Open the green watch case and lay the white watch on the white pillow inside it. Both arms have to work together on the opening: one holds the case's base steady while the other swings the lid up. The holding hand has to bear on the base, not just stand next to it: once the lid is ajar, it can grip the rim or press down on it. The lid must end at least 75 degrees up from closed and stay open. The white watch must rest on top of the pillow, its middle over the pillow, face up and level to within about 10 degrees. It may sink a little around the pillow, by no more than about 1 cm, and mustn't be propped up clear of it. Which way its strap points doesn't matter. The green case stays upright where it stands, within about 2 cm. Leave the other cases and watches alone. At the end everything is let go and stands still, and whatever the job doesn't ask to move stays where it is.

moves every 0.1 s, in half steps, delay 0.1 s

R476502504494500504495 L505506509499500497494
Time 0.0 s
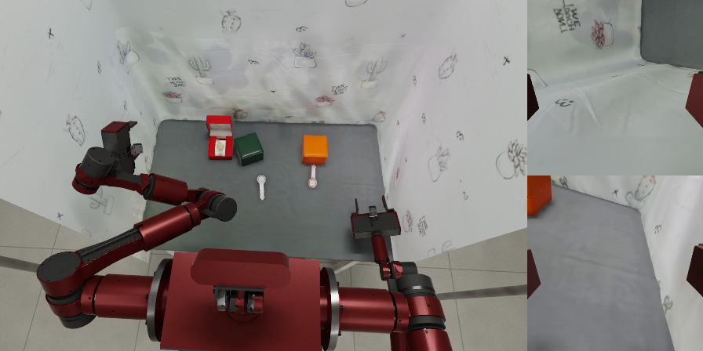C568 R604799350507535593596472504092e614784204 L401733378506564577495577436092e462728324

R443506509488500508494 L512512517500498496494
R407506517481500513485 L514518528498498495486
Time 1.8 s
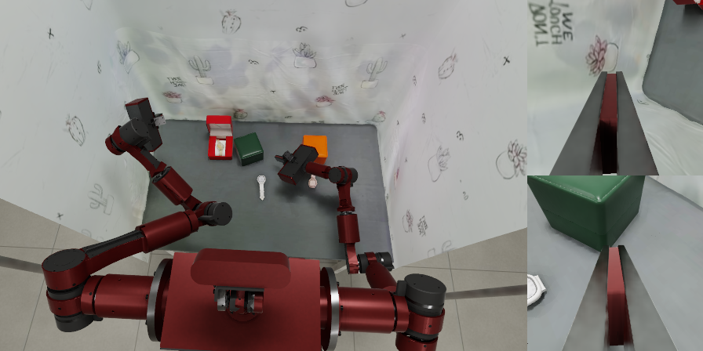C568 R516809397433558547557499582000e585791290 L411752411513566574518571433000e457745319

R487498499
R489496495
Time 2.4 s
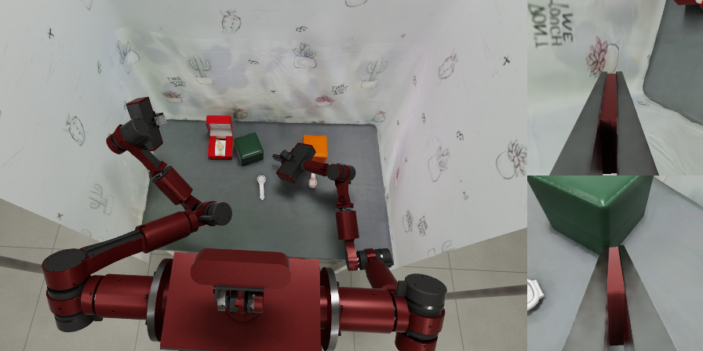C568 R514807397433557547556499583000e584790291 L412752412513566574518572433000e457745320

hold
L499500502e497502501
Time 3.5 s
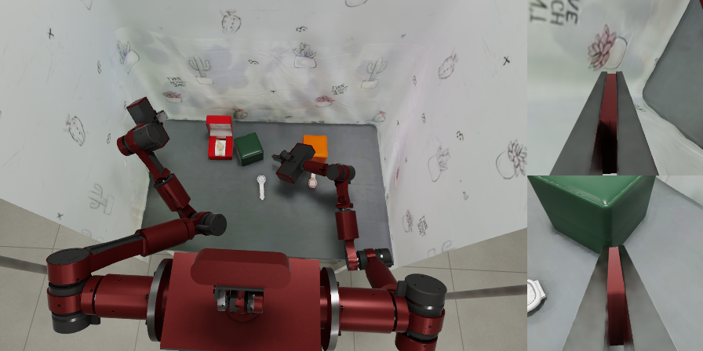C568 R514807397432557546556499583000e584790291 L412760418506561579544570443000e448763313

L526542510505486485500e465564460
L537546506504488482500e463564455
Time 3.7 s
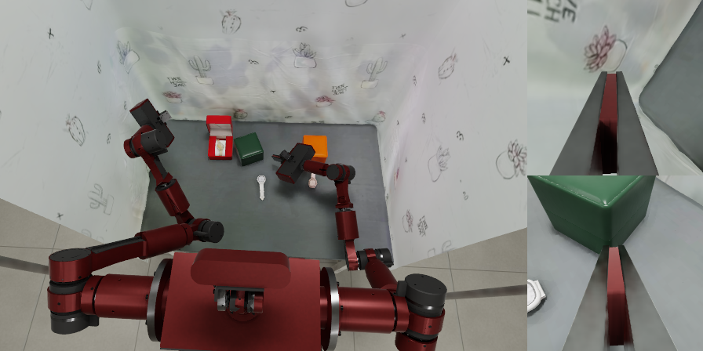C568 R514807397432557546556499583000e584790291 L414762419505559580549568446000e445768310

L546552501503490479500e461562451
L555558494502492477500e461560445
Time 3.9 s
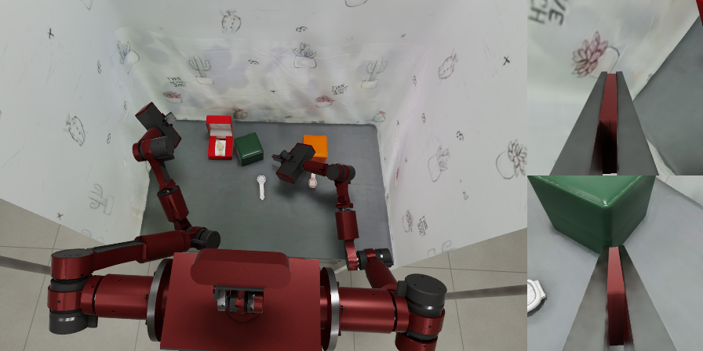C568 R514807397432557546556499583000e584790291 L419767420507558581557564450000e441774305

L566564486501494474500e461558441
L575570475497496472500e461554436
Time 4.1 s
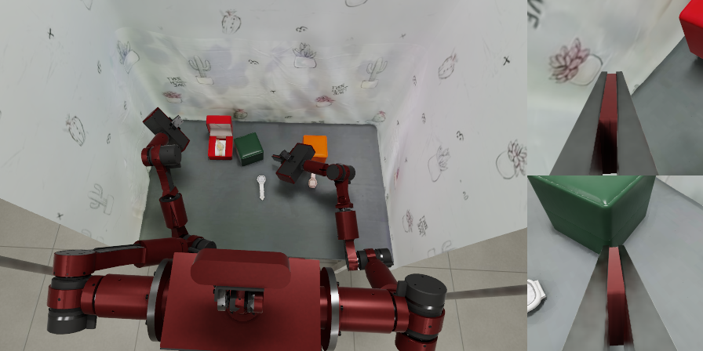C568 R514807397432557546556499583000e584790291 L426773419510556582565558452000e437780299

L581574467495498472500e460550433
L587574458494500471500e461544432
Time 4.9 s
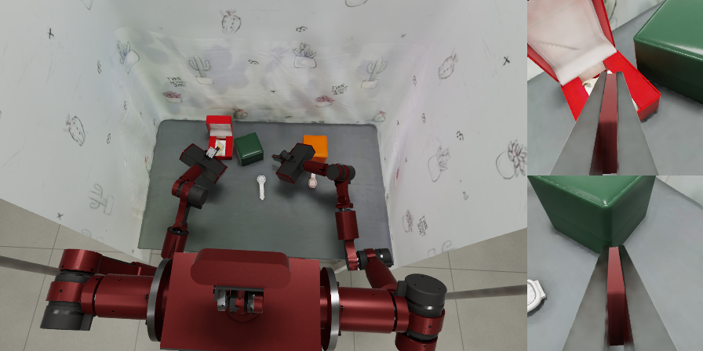C568 R514807397432557546556499583000e584790291 L462801397536556575584516448000e423794273

L559544439487502481500e479512455
L545536448490502484500e484508467
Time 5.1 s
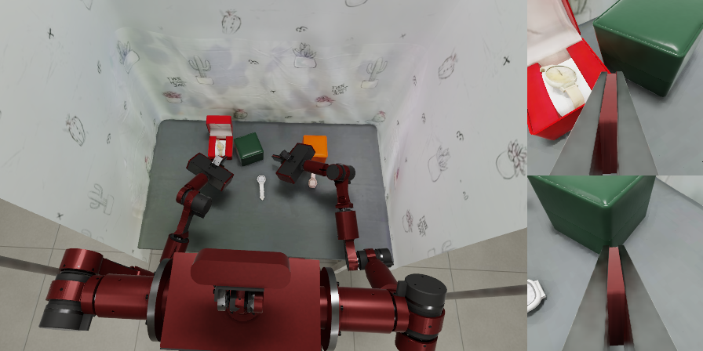C568 R514807397432557546556499583000e584790291 L468806390540557571584507447000e421796268

L533526462492500488500e488506473
L519516478494500493500e493502486
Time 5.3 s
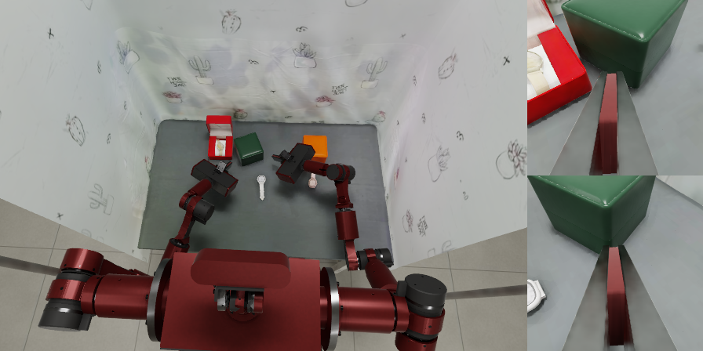C568 R514807397432557546556499583000e584790291 L472809386543557570584501446000e420796265

L508506493e497500497
hold
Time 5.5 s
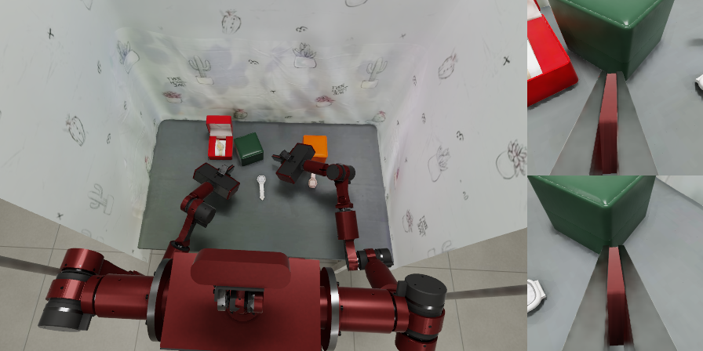C568 R514807397432557546556499583000e584790291 L472809385544557569584500446000e419797264

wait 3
R484512517 L520506518
R470524532 L540512538
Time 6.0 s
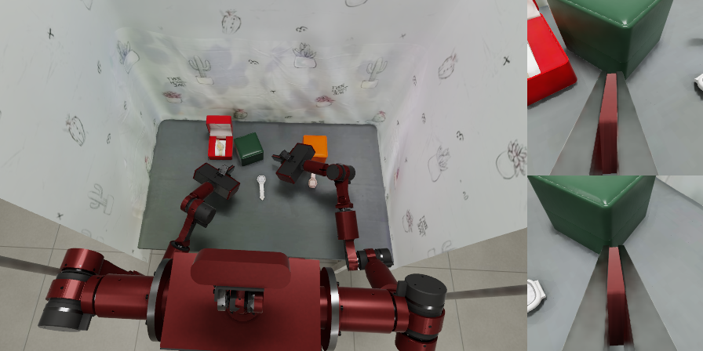C568 R513809398432557546556499583000e583789292 L474810386544558569584500446000e420796266

R464526541 L521516551
R464522545 L494524557
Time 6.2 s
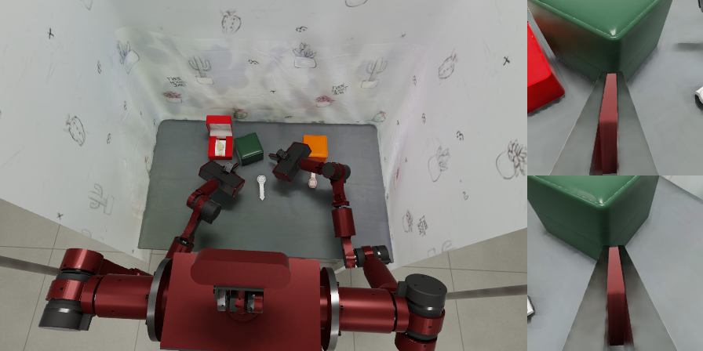C568 R508813403432557546556499583000e580787296 L477813393544557569584500446000e421795271

R473512530 L495514540
R482504511 L508498521
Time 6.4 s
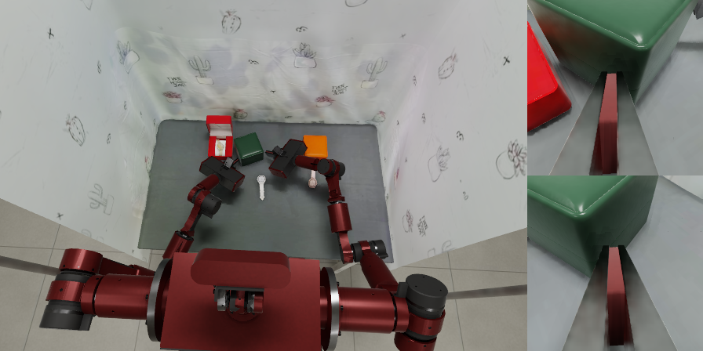C568 R506813406432557546556499583000e578786297 L476814396544558569584501446000e421795273

R488502501 L511496509
R493504497 L508498506
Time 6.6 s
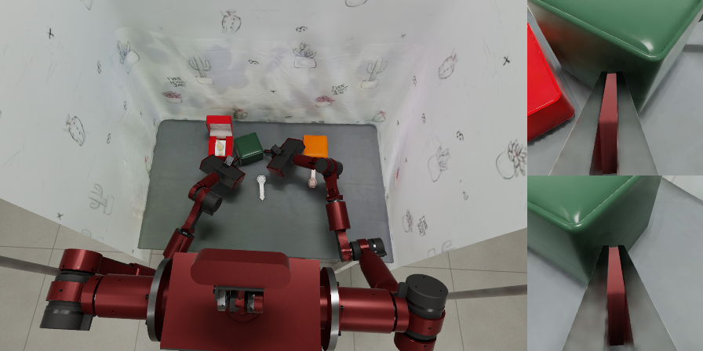C568 R505814407433557547556499583000e578786298 L477814397543558569584501446000e421795275

R496502498 L504500502
hold
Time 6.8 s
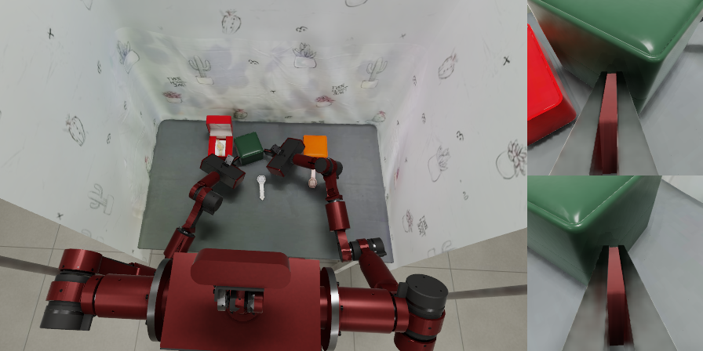C568 R506814407433557547557499582000e578786298 L477814398543558569585501447000e421795275

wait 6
R502494501 L503496499
R504492502 L501492498
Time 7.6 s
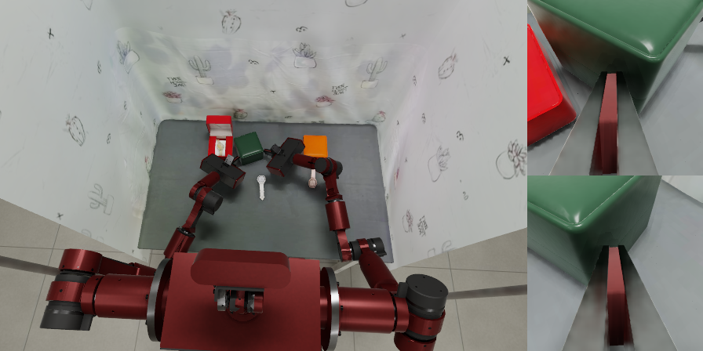C568 R505814407433557547557499582000e578786298 L477814398543558569585501447000e421795275

R498482504 L499482502
R493470506 L499472506
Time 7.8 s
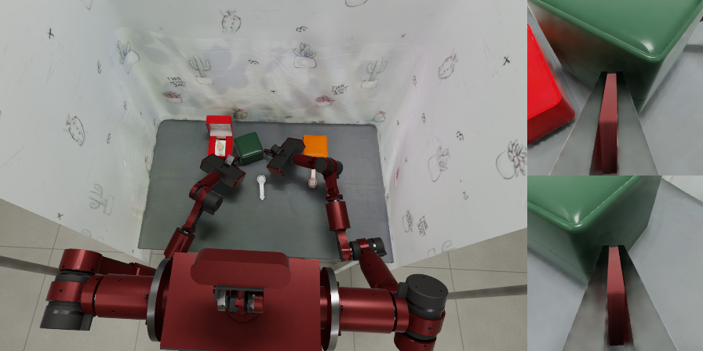C568 R506813407433558546556499583000e578785299 L477813397543558569584500447000e422795276

R492462512 L496464514
R491458516 L493462516
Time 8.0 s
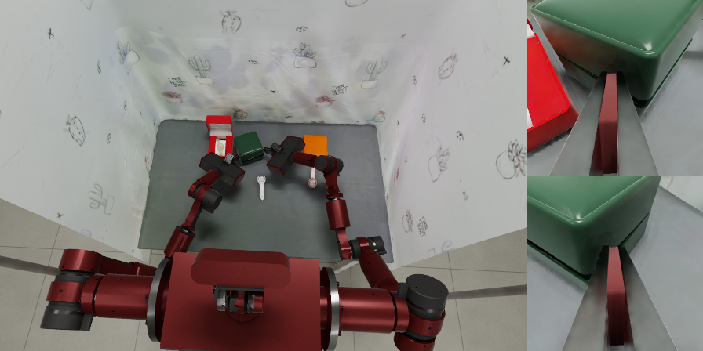C568 R505809408433558546557499582000e577784301 L476809399543558569585500447000e422794278

R492466518 L492468518
R491476516 L490476517
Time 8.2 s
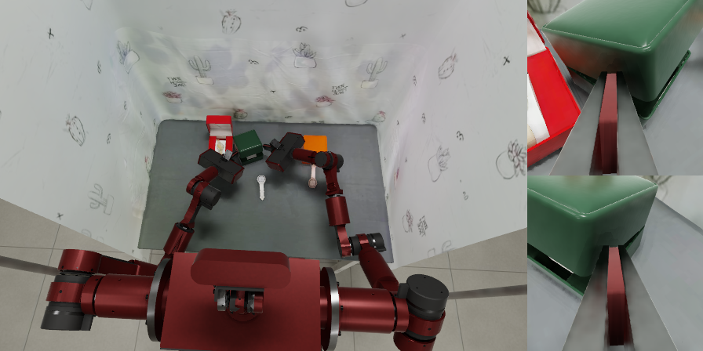C568 R504805410433557547556499583000e577783303 L476806401543558569585500447000e422794280

R494488508 L495488511
R499496502 L500496504
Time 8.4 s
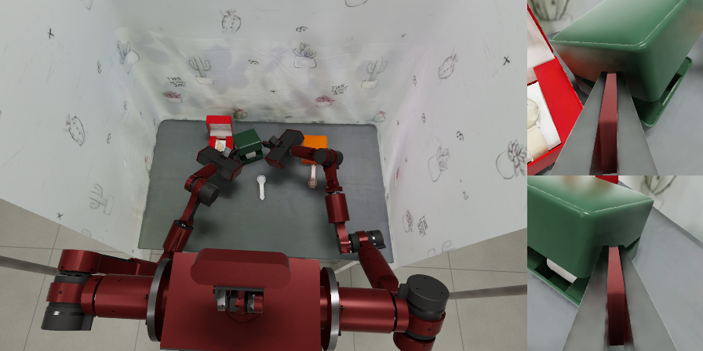C568 R503803411433557547556499583000e576782304 L475804402543558569585500447000e422793282

hold
hold
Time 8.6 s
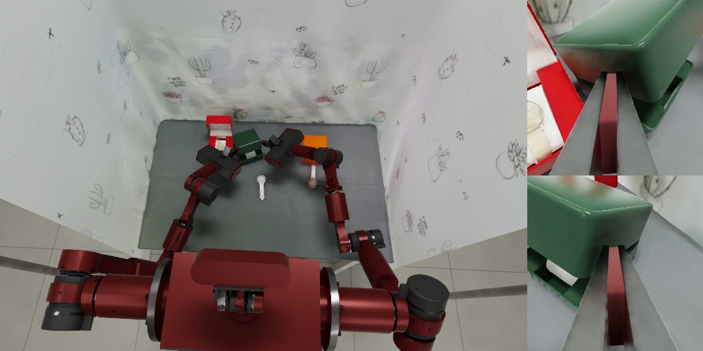C568 R503803411433557547556499583000e576782304 L475804402544558569585500447000e421793282

hold
R506500501 L494502493
R515502500 L489506486
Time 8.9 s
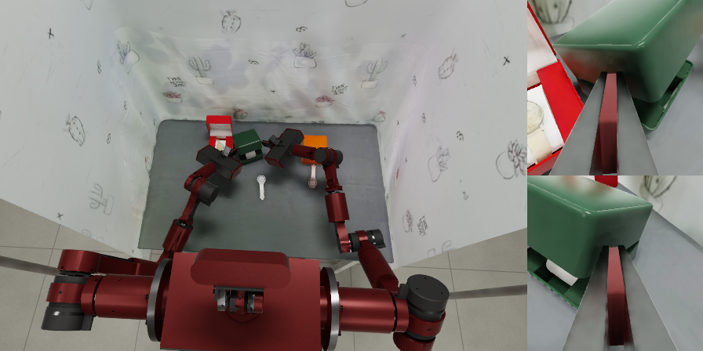C568 R504803411432557546556499583000e576782304 L475804402544557569585500447000e421793282

R516510499 L503522469
R509518495 L518540455
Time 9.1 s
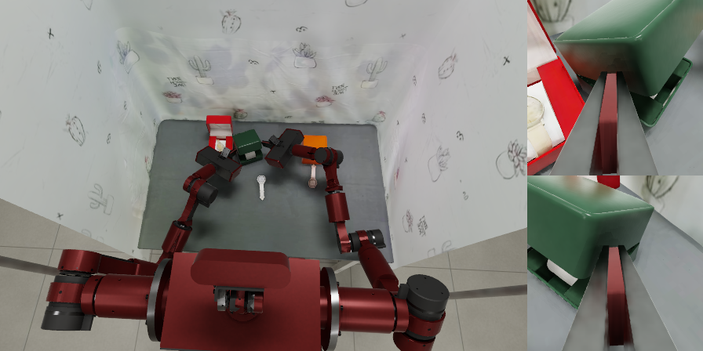C568 R504803411432557546555499583000e577782304 L475805399544557569584500446000e421794278

R506524492 L514544469
R506524487 L505542489
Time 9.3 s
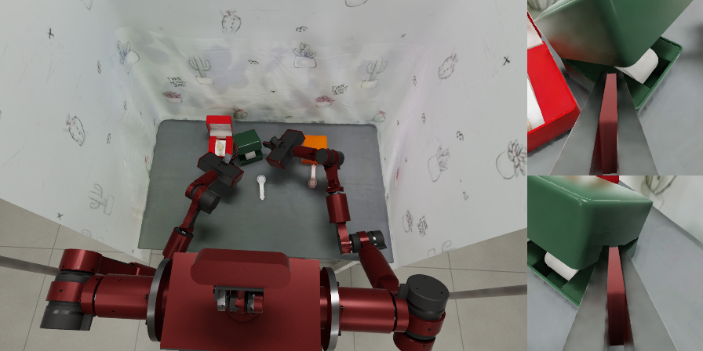C568 R505805410432557546555499583000e577783303 L477810395544557569584500446000e421795274

R505524485 L530518516
R506524487 L560500536
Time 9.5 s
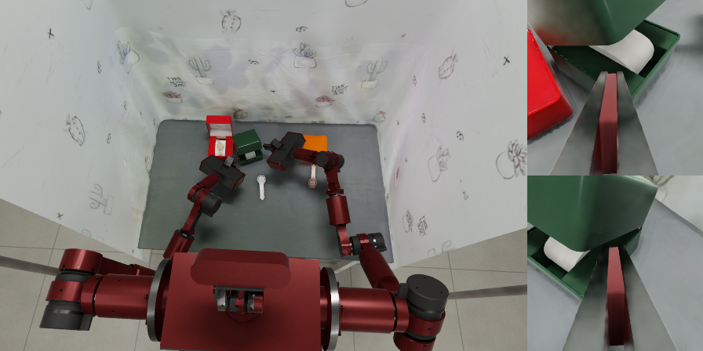C568 R505808408432557546556499583000e578784301 L478814396544558569584501446000e423794275

R504518491 L541498525
R503514493 L506510505
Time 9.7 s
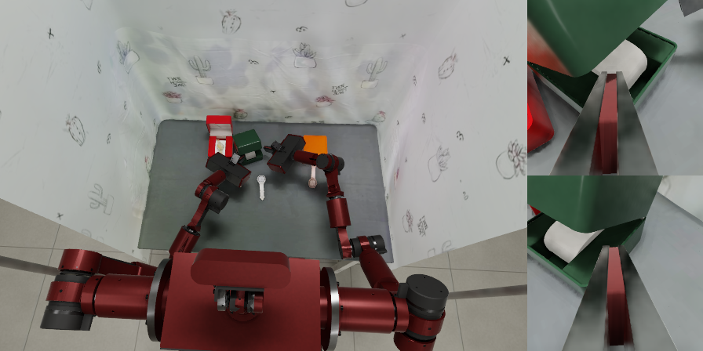C568 R506810408432557546556499583000e578785300 L485812399545557569584500446000e426793277

R502510495 L495516498
R502506496 L496514498
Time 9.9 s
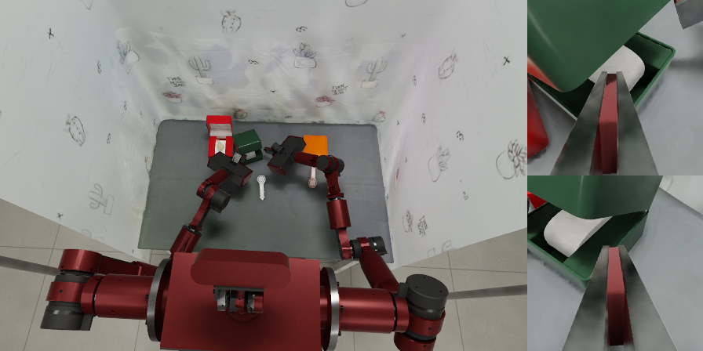C568 R506811407432557546556499583000e578785299 L484814399544557569584501446000e426793277

L500510500
R501502498 L500510500
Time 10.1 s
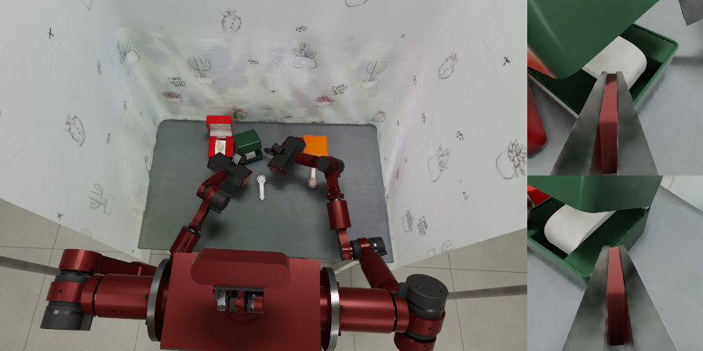C568 R506811407432557546556499583000e578785299 L484815399544557569584501446000e425793276

L500506500
hold
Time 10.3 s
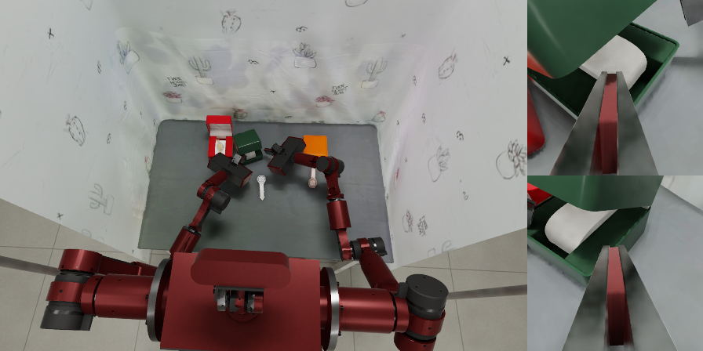C568 R506811406432557546556499583000e578785299 L484815399545556570584501446000e425793276

hold
hold
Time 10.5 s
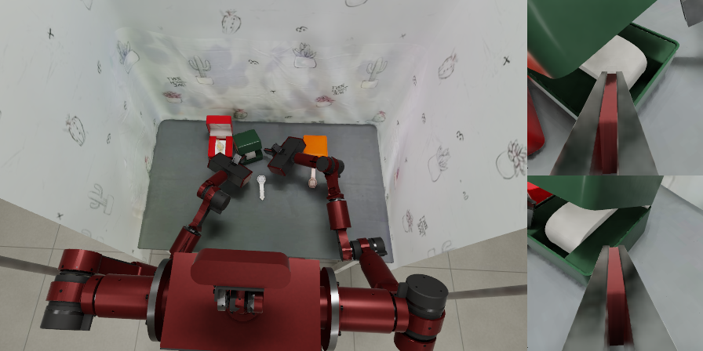C568 R506811406432557546556499583000e578785299 L484815399544556570584501446000e425793276

R484500506
R469502510 L498504499
R468488512500502500500 L498504499
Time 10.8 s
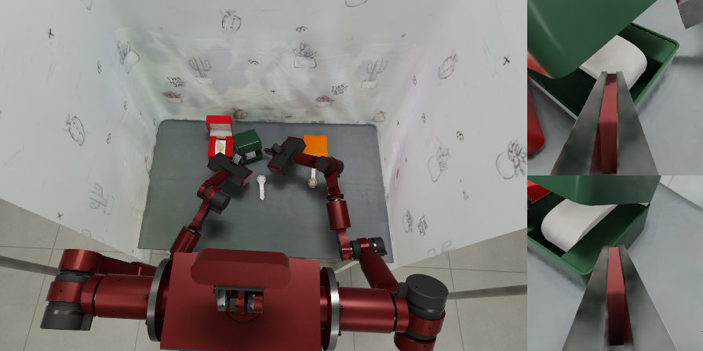C568 R504813407432557546556500583000e577785299 L484815399545556570584501446000e425793276

R473472512500504500500
R478464514500514500500
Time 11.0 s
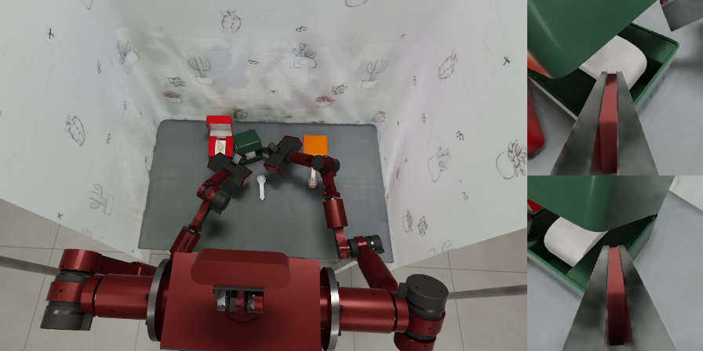C568 R501810408433557547557500582000e575784300 L484815399545556570584501446000e425793276

R480460515500522500500
R478456525500524500500
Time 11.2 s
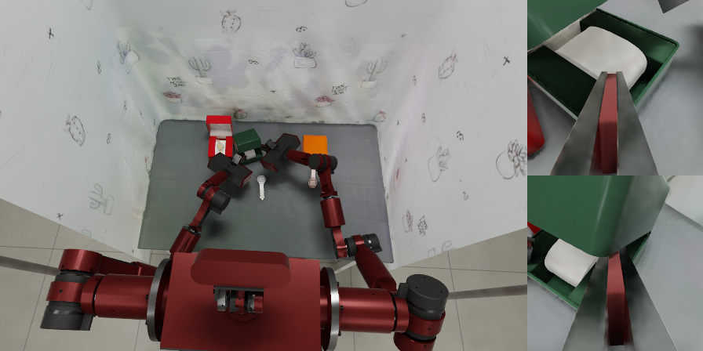C568 R499805411437557553564500577000e572783300 L484815399545556570584501446000e425793276

R475452537500526500500
R469462545502528501500
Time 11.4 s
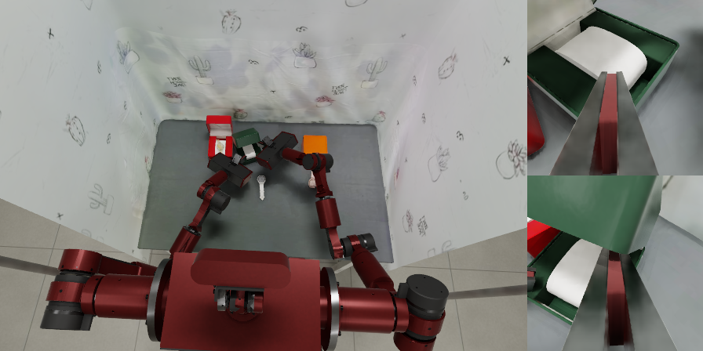C568 R497802414443558558571501570000e567782301 L484815399545556570584501446000e425793276

R465466552503528499500
R470480546501514498500
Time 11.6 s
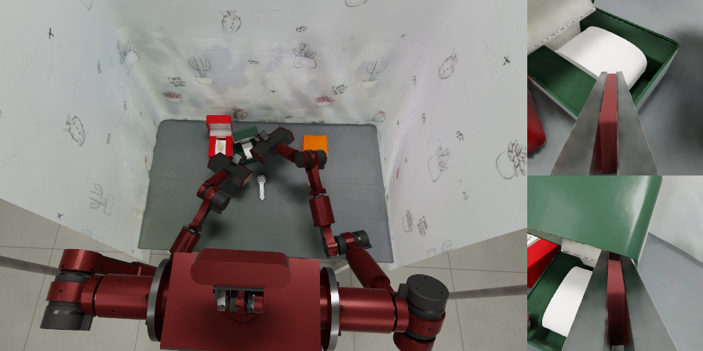C568 R494799419450558564579500562000e562779303 L484815399545556570584501446000e425793276

R476486539
R483496527
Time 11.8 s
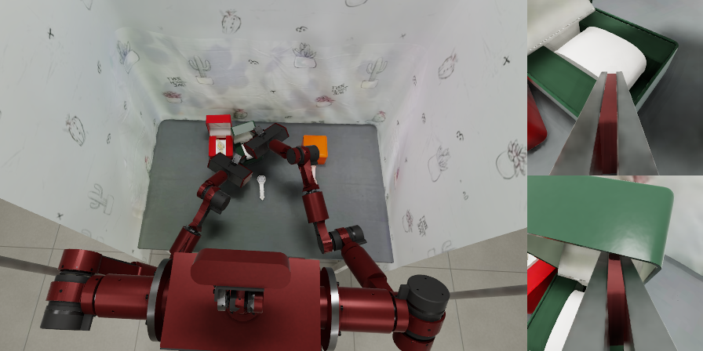C568 R490797424450558565579499561000e559775307 L484815399545556570584501446000e425793276

R491498520
R496500509
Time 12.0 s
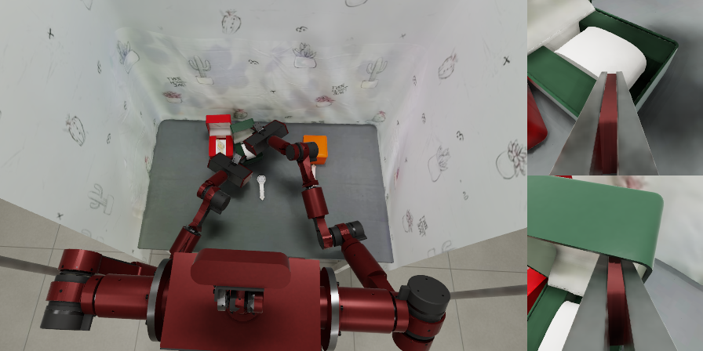C568 R490797426450558565579499561000e559774308 L484815399545556570584501446000e425793276

hold
hold
